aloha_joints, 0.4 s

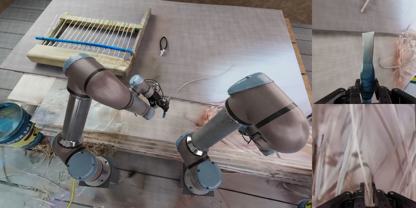R joints 30 -70 133 -156 -92 -142, 323 -588 63, -1 -4 -100, -99 13 0, 16. L joints 53 -52 120 -177 -126 -206, 439 -84 81, -16 -62 -77, -24 -73 64, 31. Camera -82 -45 1107, 47 2 -88, 7 -100 1
[0.922, -0.912, 2.098, -3.087, -2.202, -3.589, 0.36, 0.524, -1.217, 2.329, -2.716, -1.603, -2.481, 0.19]

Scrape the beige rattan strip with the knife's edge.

[0.922, -0.911, 2.098, -3.087, -2.202, -3.589, 0.00, 0.840, -1.317, 2.263, -2.511, -1.625, -1.671, 0.19]
